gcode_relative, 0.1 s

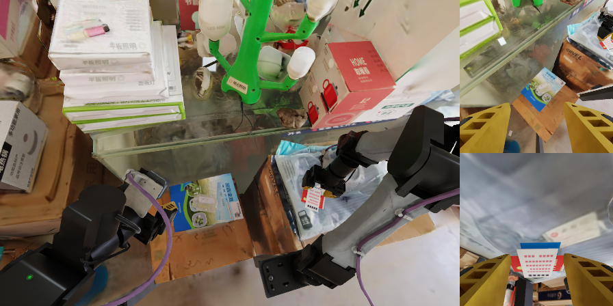R 195 -435 -91, -18 11 -98, -53 -85 0, 60. L 226 51 115, 52 -52 -68, -71 -70 0, 61. Camera 95 -22 615, 37 -20 -91, -23 -97 12

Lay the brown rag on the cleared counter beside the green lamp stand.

T1 G91 G1 X-0.2 Y0.1 Z7.8 A0.0 B0.0 C0.0 S59.9
T2 G91 G1 X0.0 Y0.0 Z0.0 A0.0 B0.0 C0.0 S61.6
